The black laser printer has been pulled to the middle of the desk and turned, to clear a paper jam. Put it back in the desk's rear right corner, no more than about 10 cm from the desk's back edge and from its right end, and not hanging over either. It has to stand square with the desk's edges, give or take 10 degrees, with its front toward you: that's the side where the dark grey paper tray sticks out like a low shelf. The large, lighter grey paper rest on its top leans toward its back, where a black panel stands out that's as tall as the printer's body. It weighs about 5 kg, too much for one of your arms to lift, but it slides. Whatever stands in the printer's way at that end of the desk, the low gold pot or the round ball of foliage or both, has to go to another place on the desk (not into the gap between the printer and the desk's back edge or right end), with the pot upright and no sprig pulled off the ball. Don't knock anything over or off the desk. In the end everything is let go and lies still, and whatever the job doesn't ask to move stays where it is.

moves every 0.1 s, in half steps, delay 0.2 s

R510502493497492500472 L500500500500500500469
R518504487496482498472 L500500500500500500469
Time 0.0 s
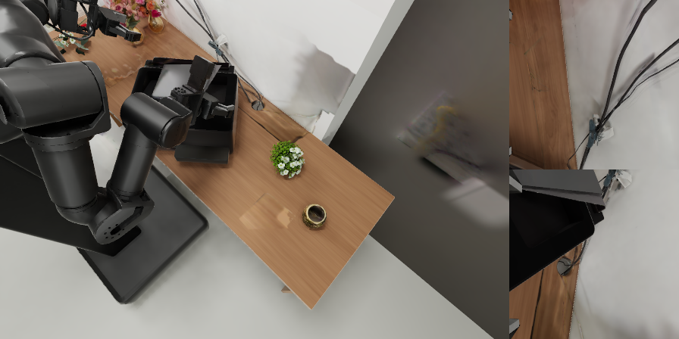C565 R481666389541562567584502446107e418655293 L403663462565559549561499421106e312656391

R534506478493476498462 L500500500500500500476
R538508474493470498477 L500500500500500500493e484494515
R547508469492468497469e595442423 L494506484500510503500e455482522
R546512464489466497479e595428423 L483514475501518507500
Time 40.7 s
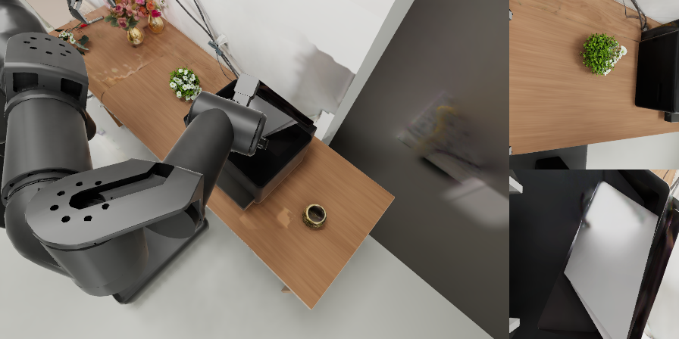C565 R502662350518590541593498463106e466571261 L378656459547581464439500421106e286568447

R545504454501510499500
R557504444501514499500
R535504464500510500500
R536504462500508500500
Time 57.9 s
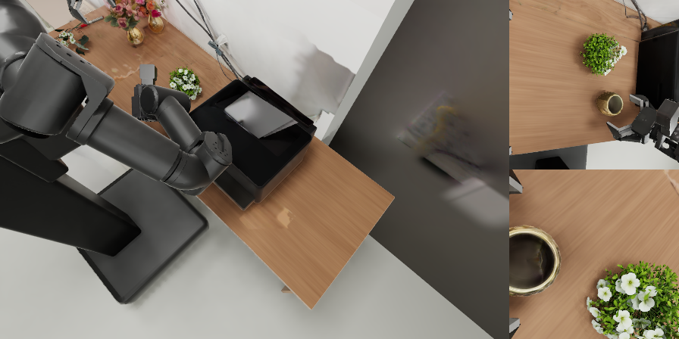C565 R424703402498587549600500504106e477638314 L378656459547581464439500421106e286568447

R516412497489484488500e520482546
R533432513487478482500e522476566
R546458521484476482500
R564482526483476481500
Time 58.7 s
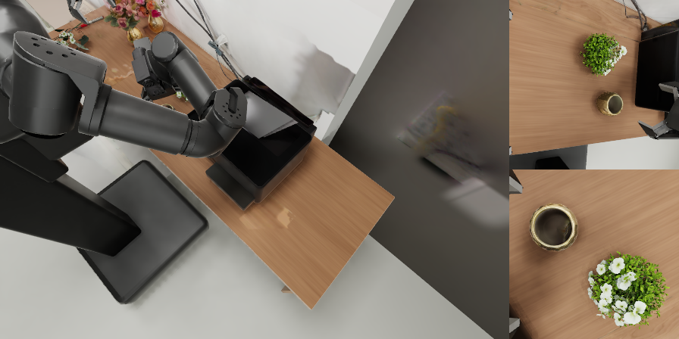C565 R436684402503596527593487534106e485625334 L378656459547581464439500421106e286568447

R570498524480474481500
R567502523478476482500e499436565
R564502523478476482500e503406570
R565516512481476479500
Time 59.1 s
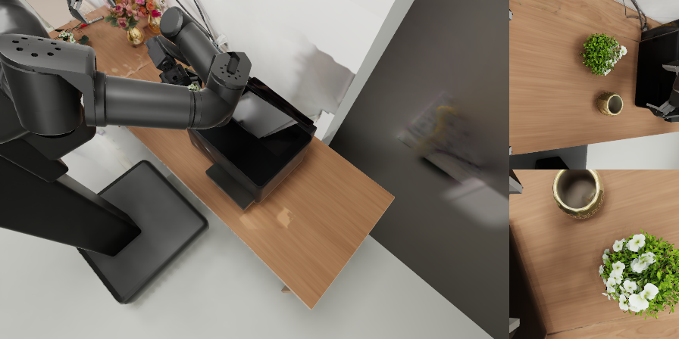C565 R450685405512598513583483554106e487614348 L378656459547581464439500421106e286568447

R555532499484478482500
R527528492489488491500
R515524489495492494500e498474515
R513530488495494494500e498472515
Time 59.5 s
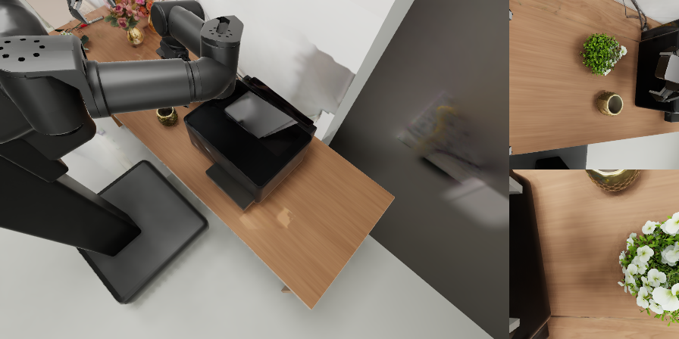C565 R461690407522597503572482567106e487603357 L378656459547581464439500421106e286568447

R519530483493492493500
R515524489496494496500
R507514493
R505508493e499468511
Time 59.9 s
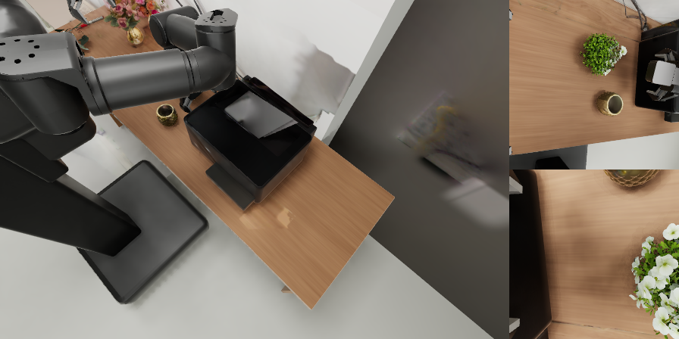C565 R464696405526597500568482571106e486599360 L378656459547581464439500421106e286568447

R508506490497498500500e499458514
R519502491
R512504492
R508504490
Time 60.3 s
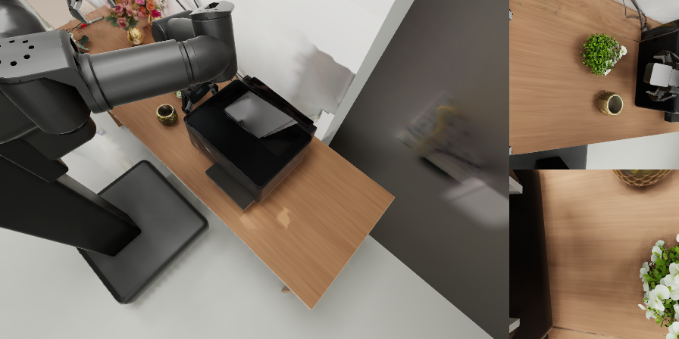C565 R465698403526596499567483572106e486595361 L378656459547581464439500421106e286568447

R503502495e498472510
R504500496e497466511
R514496495
R509498495
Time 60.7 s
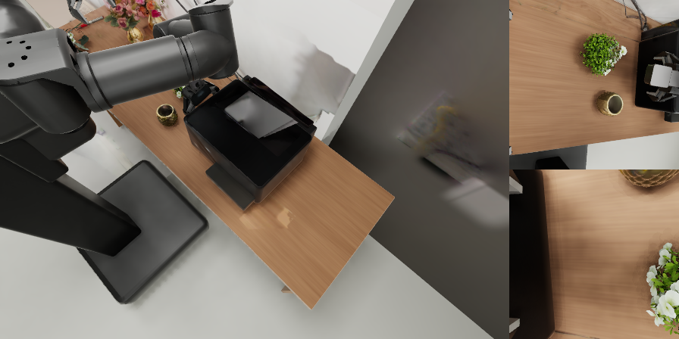C565 R466699402526597498567483572106e486593361 L378656459547581464439500421106e286568447

hold
hold
hold
hold
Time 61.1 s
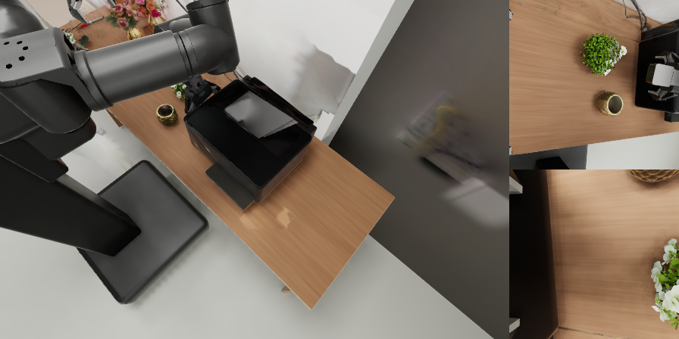C565 R467698401526596499567483573106e486590361 L378656459547581464439500421106e286568447

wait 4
R509500492499500499500
R515500487
R517502482496502496500
R521504478495502494500e497488505
R530506470492500494500e500484503
R539504462490500492500
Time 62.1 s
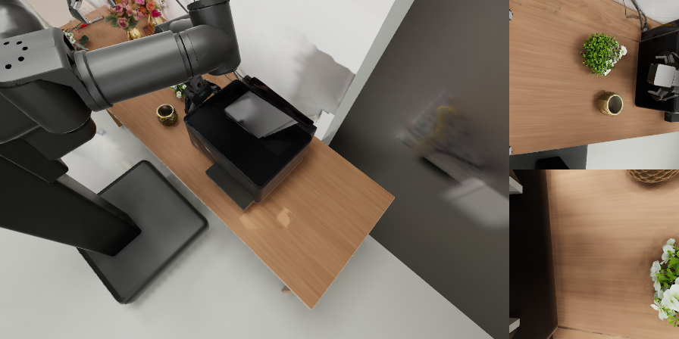C565 R467698401526597500567482572106e487590361 L378656459547581464439500421106e286568447

R543500458492500491500
R542496463493500493500
R542498465493502493500
R540500470495502494500
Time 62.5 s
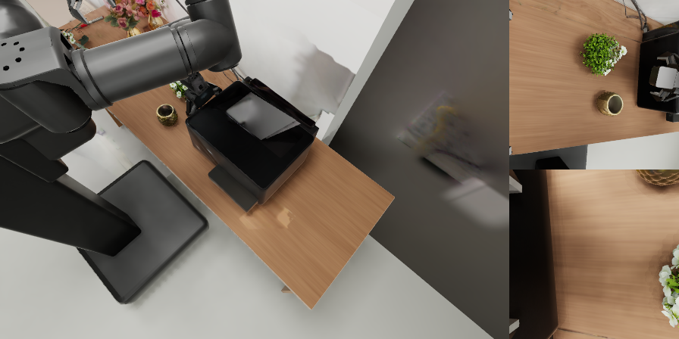C565 R469698399526597500565483574107e487587360 L378656459547581464439500421106e286568447

R540504470495502494500e506486489
R544500468493502493500e505484490
R546496467493500493500
R546498467495500491500
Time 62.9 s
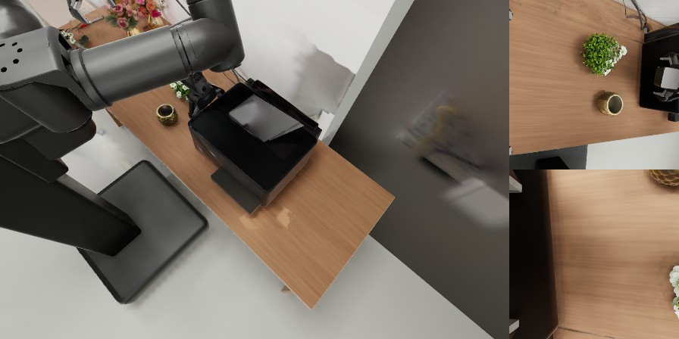C565 R471698397525597500565483574107e489585358 L378656459547581464439500421106e286568447

R544500471495502491500
R541498474495502494500
R551496470495502491500e510490481
R554492470496502490500
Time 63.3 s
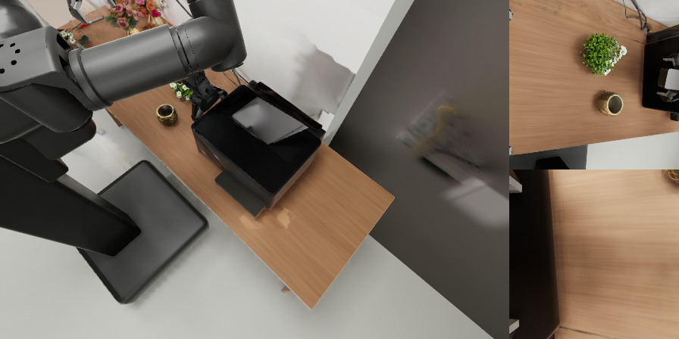C565 R474697395525597499564484575107e489583356 L378656459547581464439500421106e286568447

R550496471495502491500
R554494470495502491500e510490478
R554494470496502490500
R580490460495502488500e515484465
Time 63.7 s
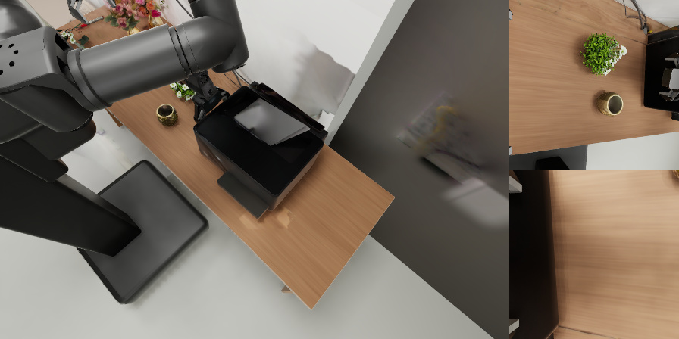C565 R475697394524597500564484575107e491582354 L378656459547581464439500421106e286568447

R564492467493504490500
R550498474495504491500
R541500477496504493500
R544498474496504493500
